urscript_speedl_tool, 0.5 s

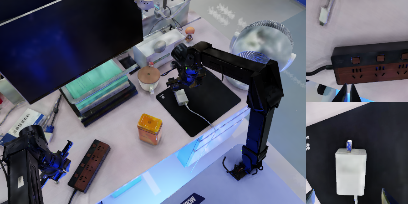R 130 773 540, -6 99 11, 95 2 31, 69. L -294 751 184, 7 100 2, 45 -4 89, 0. Camera 858, 0 85 52, 100 0 0

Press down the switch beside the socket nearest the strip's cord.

speedl(in_tool([0.023, -0.004, 0.008, -0.05, -0.19, 0.04]), a=5) # right
rq_move(57) # right
speedl(in_tool([0.030, 0.022, 0.058, 0.06, -0.26, -0.08]), a=5) # left
rq_move(255) # left
